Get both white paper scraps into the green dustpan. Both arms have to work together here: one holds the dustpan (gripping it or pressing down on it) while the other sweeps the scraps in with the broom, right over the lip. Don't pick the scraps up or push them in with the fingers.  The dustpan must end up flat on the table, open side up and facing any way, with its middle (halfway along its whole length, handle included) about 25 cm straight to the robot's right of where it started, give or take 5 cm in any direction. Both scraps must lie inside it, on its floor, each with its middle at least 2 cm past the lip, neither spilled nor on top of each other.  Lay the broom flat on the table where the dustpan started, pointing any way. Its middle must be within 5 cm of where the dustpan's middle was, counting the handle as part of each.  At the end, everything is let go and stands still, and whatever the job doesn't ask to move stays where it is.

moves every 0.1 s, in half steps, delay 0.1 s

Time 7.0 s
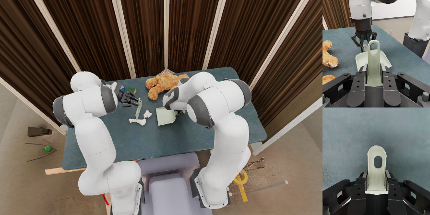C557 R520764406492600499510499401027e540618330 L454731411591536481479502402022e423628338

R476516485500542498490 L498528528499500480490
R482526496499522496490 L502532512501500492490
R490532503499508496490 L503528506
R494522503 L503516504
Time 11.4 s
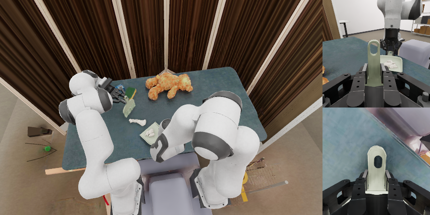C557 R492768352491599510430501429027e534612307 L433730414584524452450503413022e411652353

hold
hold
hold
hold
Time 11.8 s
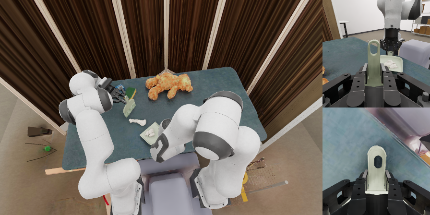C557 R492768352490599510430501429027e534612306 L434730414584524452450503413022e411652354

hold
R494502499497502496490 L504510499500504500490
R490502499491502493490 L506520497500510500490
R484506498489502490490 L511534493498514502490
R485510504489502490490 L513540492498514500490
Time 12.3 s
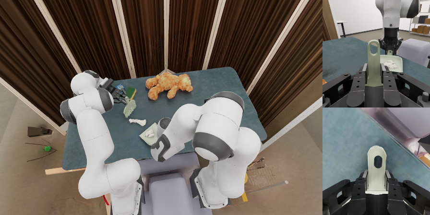C557 R490768351493600506429500429027e534612306 L435733413582524449447503415022e412653354

R492512503495502493490 L525526477500514500490
R494510501 L537512465500516500490
R500506498 L547500452502516502490
L548500444502516502490
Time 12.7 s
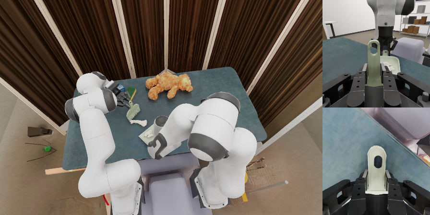C557 R489770351497600503429500430027e531613306 L443737407575524439437502423022e416653356

L541502435500514500490
L537502434500514500490
L539504437500512500490
L541502437502512500490
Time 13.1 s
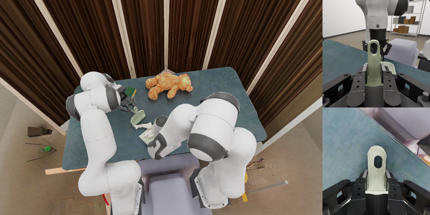C557 R489770351497600503429500430027e531613306 L451737394569523432429502429022e422644352

L540500441502508500490
L535500446500506502490
L534498454
L534500458
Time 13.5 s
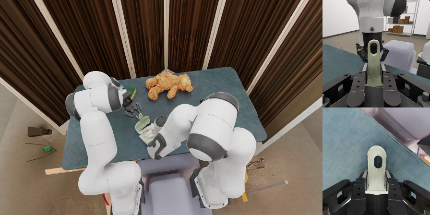C557 R489770351497600503429500430027e531613306 L459737382566523428426502433022e426637348

L535500462
L533500464
L525500475
L516502482
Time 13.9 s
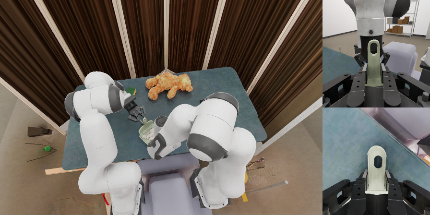C557 R489770351497600503429500430027e531613306 L465737375566524428426502433022e429633345

L507500495
hold
hold
hold
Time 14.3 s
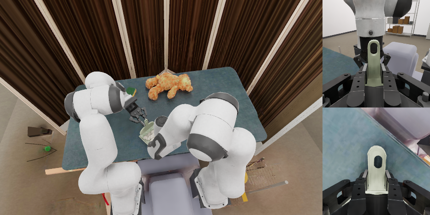C557 R489770351497600503429500430027e531613306 L467737374566524428426502433022e429632343

L495492507
R500498500 L490484511
R506492503504498503490 L486464514504496503490
R512488504507498507490 L486452516505492505490
R545480512509494509490 L508456501512478514490
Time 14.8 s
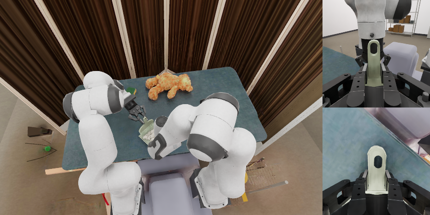C557 R490769352495600506429501429027e533613306 L465731377567527431428503431022e429627338

R574478522509490509490 L530472486515466520490
R608480538505488507490 L555494469521456527490
R621486544499486504490 L564500470520452531490
R627494547498484502490 L575508482518452535490
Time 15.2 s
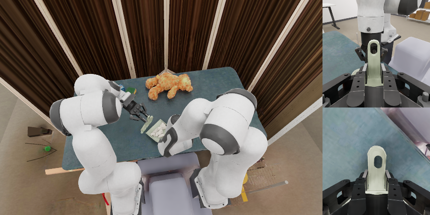C557 R510766359491599510435501424027e545610309 L473727375577548458451502413022e433614317

R623496546500482502490 L582512489515452536490
R623498546500482502490 L586516503513452538490
R623498546497484504490 L588518508509452538490
R623498546497484504490 L587522515505452537490
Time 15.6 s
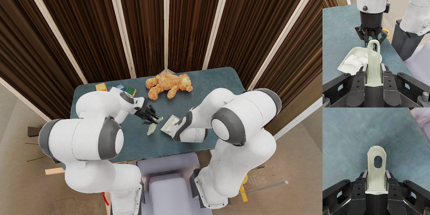C557 R537765369490599508445501416027e556609313 L490730374570571490485501401022e440607294

R623498548500482502490e525502511 L586528523503452537490
R621500548500482502490e494504517 L583532531499452538490
R623502548498484502490 L576532536495456536490
R574500532498490502490 L547522528495474522490
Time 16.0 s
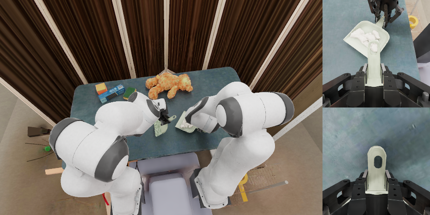C557 R559765378489599507454501411027e560609315 L505735378551586510516502401022e445607290

R572498532498490502490 L531520526494480517490
R537502513500492500490 L519516521494480515490
R581502531498492502490 L537520523493480519490
R544500518500492502490 L541520524494476517490
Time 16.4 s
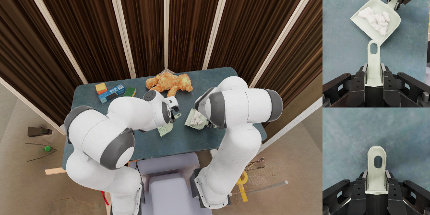C557 R574765384489599506460501408027e554611321 L513739383537592513532501405022e449609299

R577500530500490502490 L533522529491476519490
R542502516500492502490e486514528 L533524529491476519490
R579502531498492502490 L536528531489472521490
R542500522498492502490 L529524528491476519490
